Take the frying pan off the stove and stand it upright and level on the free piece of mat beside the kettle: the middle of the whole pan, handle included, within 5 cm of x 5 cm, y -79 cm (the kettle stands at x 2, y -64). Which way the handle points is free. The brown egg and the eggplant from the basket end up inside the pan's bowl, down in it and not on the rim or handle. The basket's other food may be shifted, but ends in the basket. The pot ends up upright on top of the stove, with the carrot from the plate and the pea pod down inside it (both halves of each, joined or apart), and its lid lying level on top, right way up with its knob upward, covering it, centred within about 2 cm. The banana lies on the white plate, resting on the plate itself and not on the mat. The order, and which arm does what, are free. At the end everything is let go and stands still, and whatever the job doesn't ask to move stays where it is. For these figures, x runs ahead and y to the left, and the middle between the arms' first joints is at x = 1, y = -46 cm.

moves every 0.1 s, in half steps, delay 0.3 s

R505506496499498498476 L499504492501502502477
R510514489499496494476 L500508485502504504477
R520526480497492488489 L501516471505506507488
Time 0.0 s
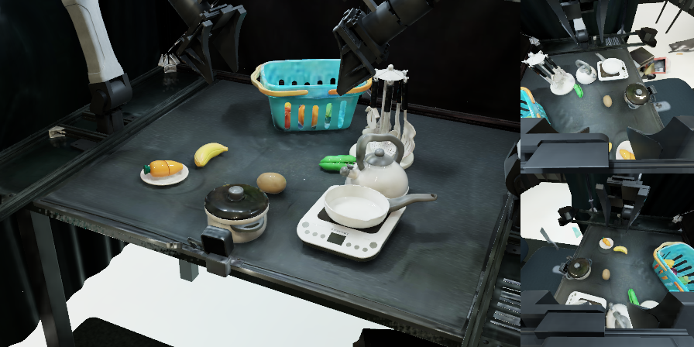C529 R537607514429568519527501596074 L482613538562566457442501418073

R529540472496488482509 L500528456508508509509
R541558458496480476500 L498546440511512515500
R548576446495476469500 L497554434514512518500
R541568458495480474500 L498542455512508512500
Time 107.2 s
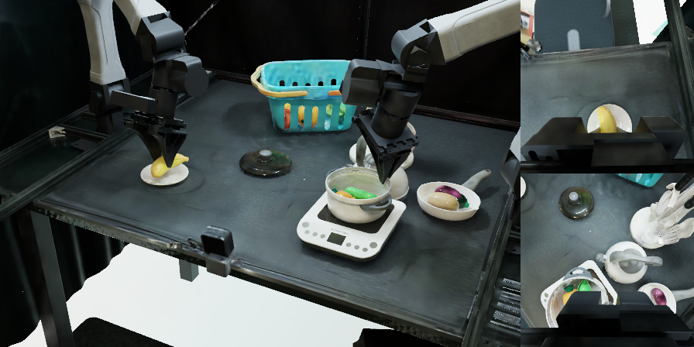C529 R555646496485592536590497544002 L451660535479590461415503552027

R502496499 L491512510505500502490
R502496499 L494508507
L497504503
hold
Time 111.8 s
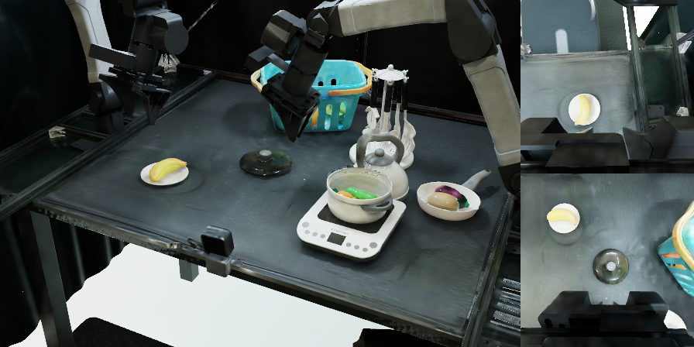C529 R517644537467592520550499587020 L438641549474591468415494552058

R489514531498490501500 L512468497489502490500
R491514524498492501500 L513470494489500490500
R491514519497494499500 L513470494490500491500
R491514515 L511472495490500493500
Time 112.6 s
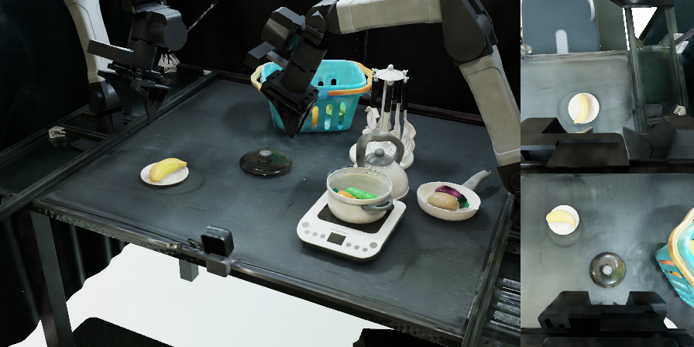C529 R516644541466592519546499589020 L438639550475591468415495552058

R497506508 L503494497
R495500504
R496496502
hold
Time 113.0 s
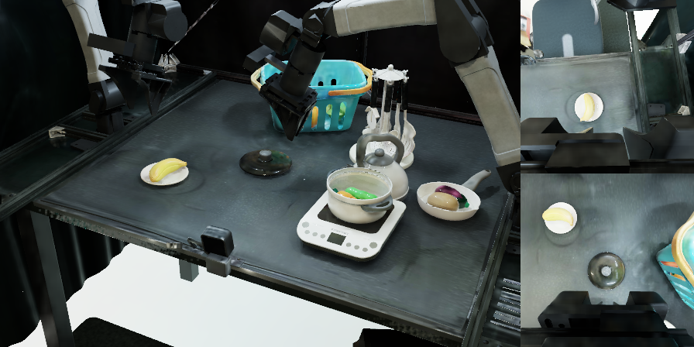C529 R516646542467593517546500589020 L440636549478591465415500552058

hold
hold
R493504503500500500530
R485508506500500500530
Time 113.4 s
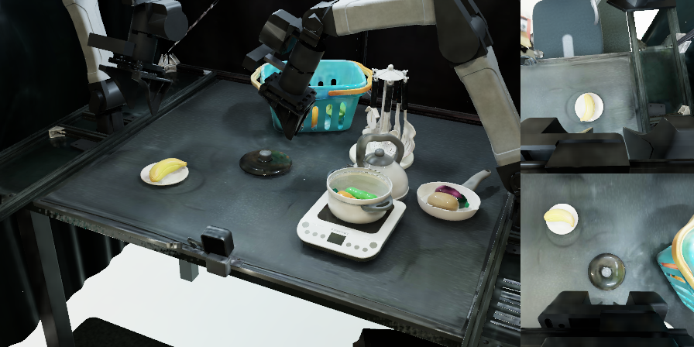C529 R515646543466593517545500589020 L440636549478591464415500553058

R473518512500500500517
R465524515
R456532519
R456534519
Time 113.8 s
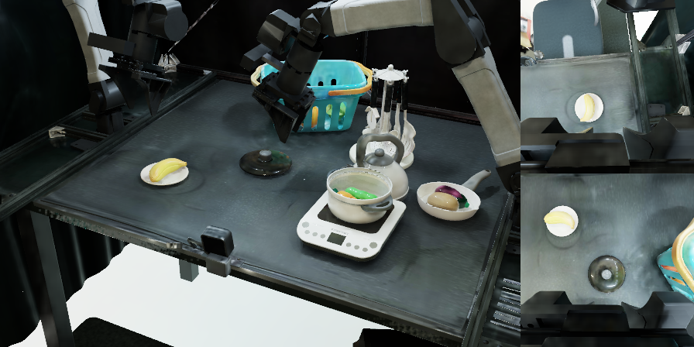C529 R513646544465592517545500589052 L440636549477591464415500553058

R461532515
R474532509
R485528505
R487526501
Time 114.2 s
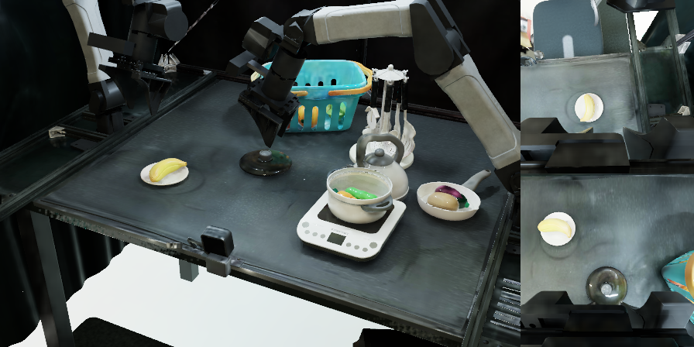C529 R506651547465592517545500589051 L440636549477591464415500553058

R486522502
R487514501
R493514499
R493514499
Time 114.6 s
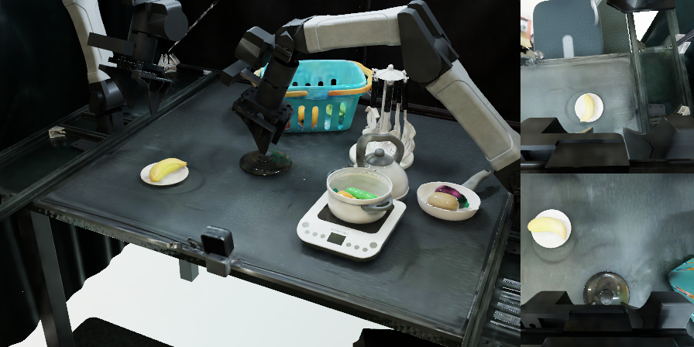C529 R503656549467593517545500589051 L440636549477591464415500553058

R497520497
R504528494
R508532492
R512534488497500493500
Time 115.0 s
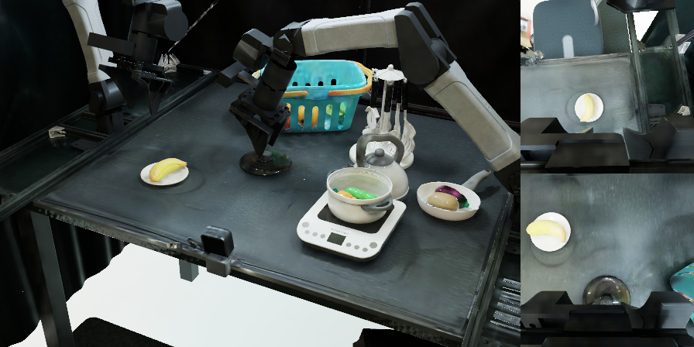C529 R502657550465592517545500589051 L440636549477591464415500553058

R512530488497500493500
R511526491497500493500
R513526490497500493500
R511526491498500495500
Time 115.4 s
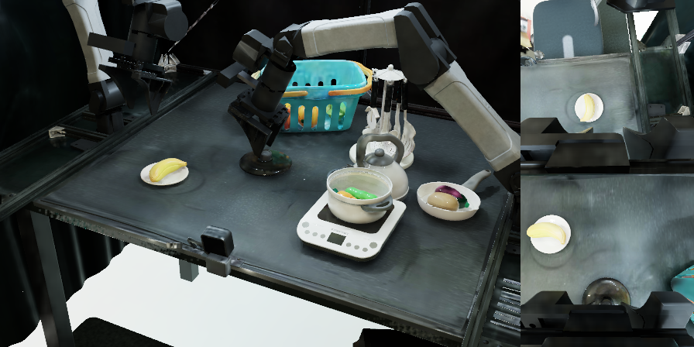C529 R501658550463591518545500589051 L440636549477591464415500553058

R511524491498500495500
R511520491498500495500
R506510493
R502506495
R500504496
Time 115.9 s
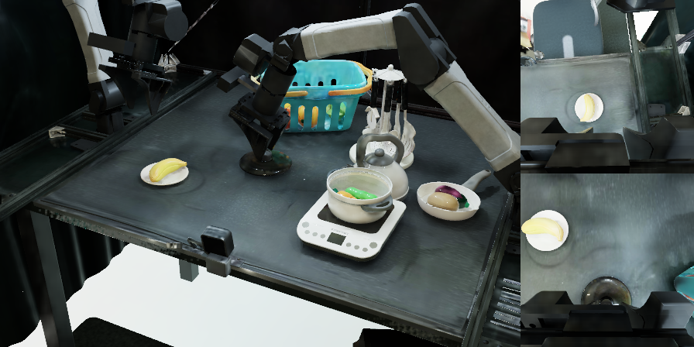C529 R502660550465592517545500589051 L440636549477591464415500553058

hold
hold
hold
R500498500500500500460
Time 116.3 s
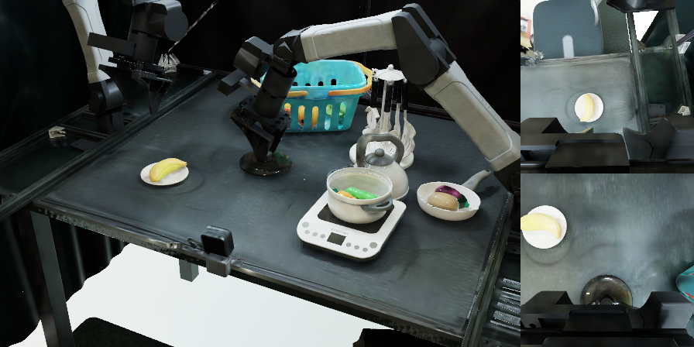C529 R502661549466592517545500589051 L440636549477591464415500553058

R500498500500500500460
R500500500500500500465
R501500502500500500478
R501500502500500500478
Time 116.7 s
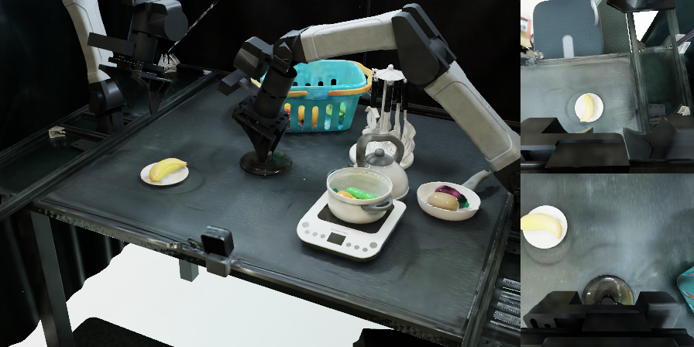C529 R502661549466592516545501589035 L440636549477591464415500553058

R500500500500500500478
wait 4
R493482505502500504490
R486464508503500507490
R485450505503500507490
R486436502503500507490
R485430485504500509490
R486430467504500509490
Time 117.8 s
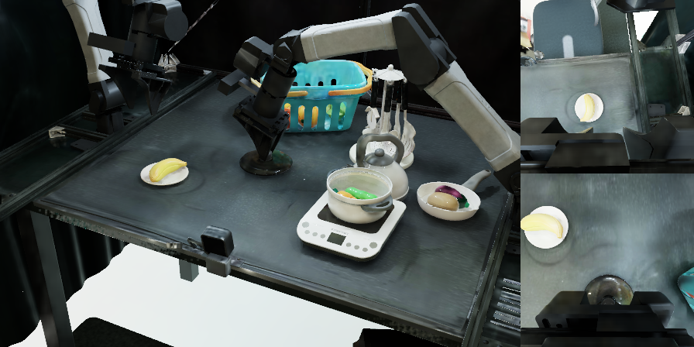C529 R502661549466593516544501590023 L440636549477591464415500553058

R492428442503500507490
R492418423503502507490
R496414432504502509490
R503412433505504511490
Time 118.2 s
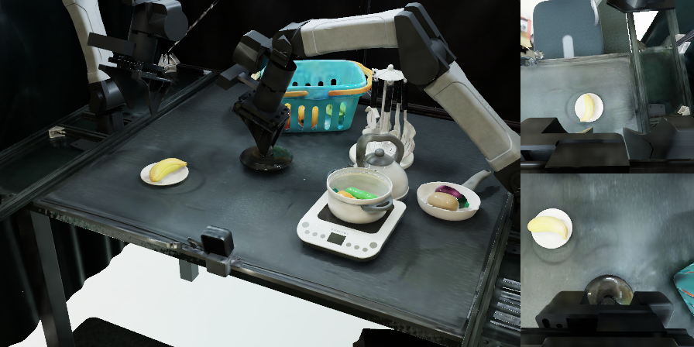C529 R502658548466593516544501590023 L440636549477591464415500553058

R512416433504506509490
R520418430505508507490
R524418424503506507490
R530418424504506509490
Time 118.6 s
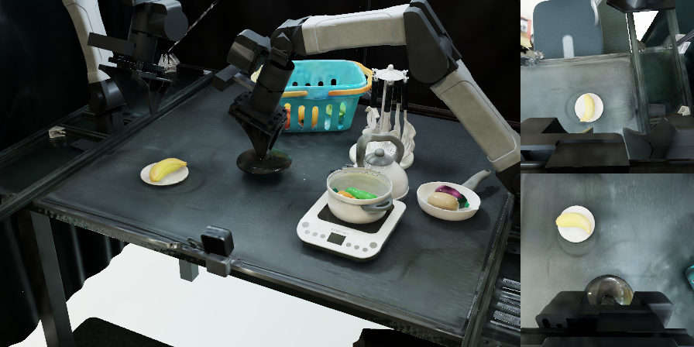C529 R502652534467593514542501591023 L440636549477591464415500553058

R534418428504506509490
R540420432503506507490
R545422434503506507490
R548426435503506507490
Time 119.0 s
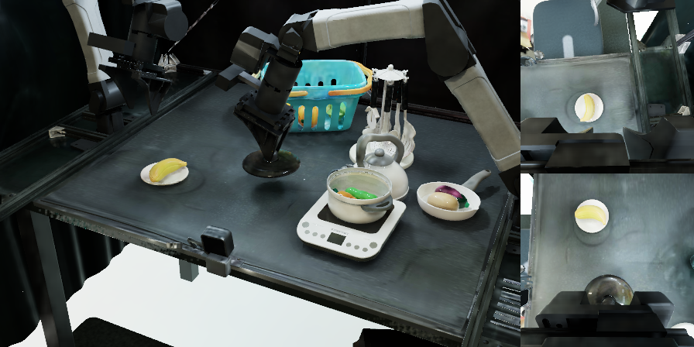C529 R505646521468594515542500591023 L440636549477591464415500553058

R553426437503506507490
R554428439502506510490
R555430441502506510490
R563436444502506510490
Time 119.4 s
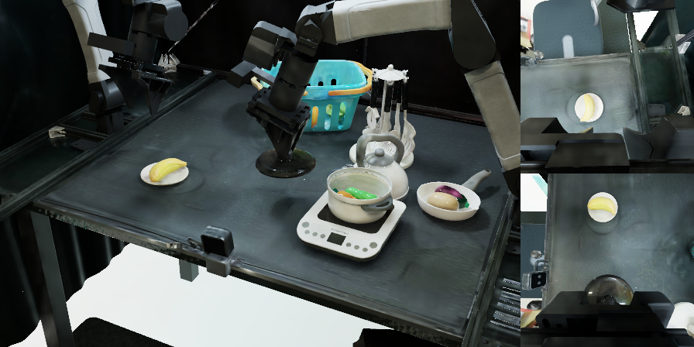C529 R512640510469594515542499591023 L440636549477591464415500553058

R569442448502506510490
R572448451501506508490
R576458458501508508490
R576466464502508510490
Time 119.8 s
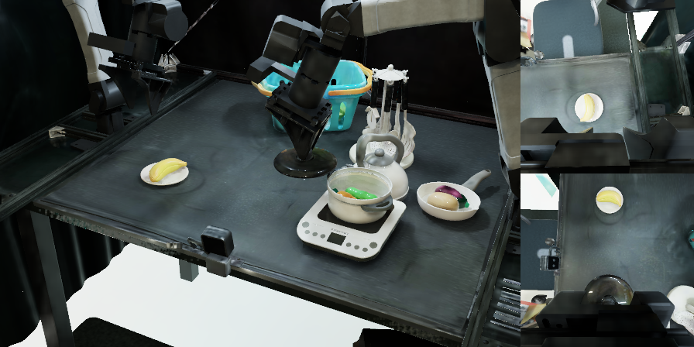C529 R521634499469594515542499591023 L440636549477591464415500553058

R571472473501506508490
R559474481502506510490
R548478485502506510490
R543480488501504508490
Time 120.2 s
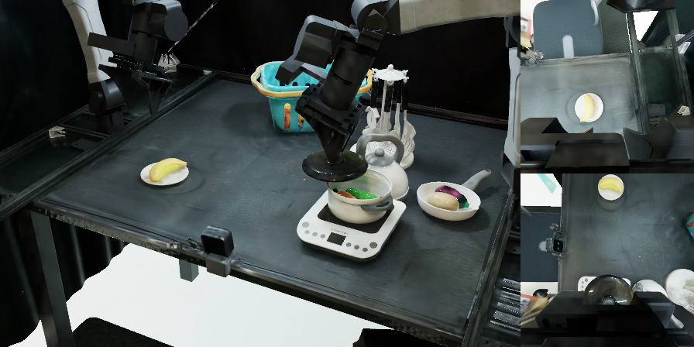C529 R532632493469594516542499591023 L440636549477591464415500553058

R533480490501504508490
R521478493500504511490
R519478494500504511490
R517478495500504509490
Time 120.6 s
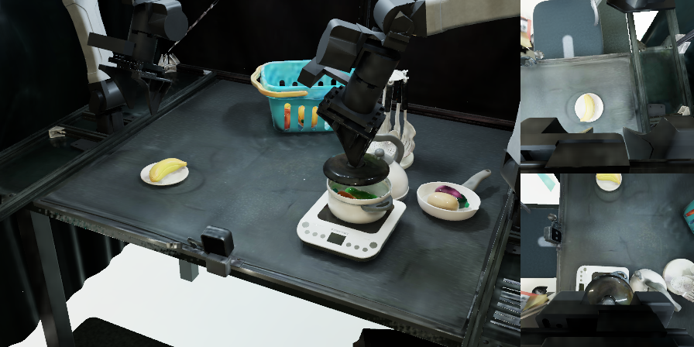C529 R541632489470594517543498590023 L440636549477591464415500553058

R517476495500502511490
R519478494502502510490
R521478493501502508490
R517478495500502509490
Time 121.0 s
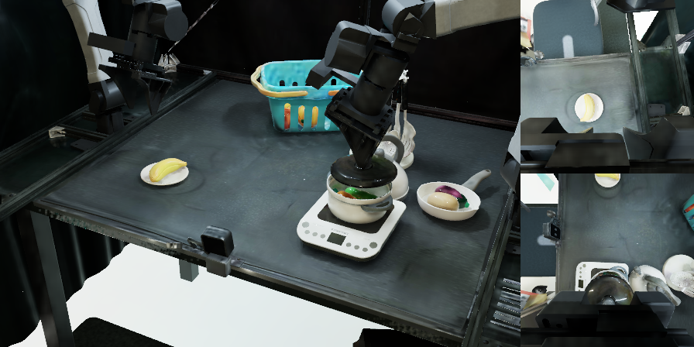C529 R545632488469594517544498590023 L440636549477591464415500553058

R513480499500502509490
R511480500501502508490
R506478499501502508490
R504478498501502508490
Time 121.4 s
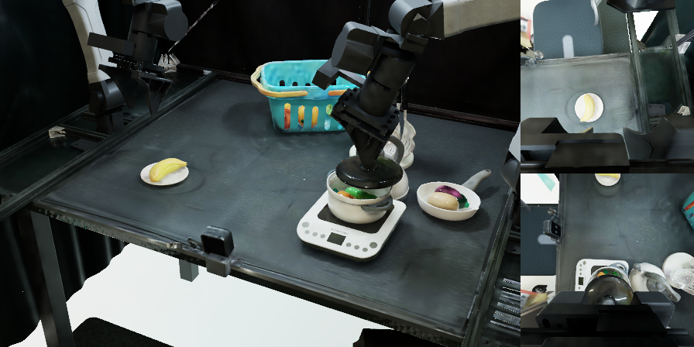C529 R547632487469593517544498590023 L440636549477591464415500553058

R504478500500502509490
R504478500500502509490
R504482500501502506490
R503490501
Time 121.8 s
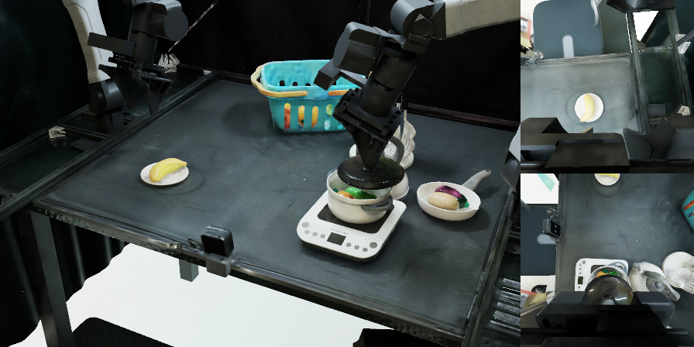C529 R547632487469593517544498590023 L440636549477591464415500553058

hold
hold
hold
hold
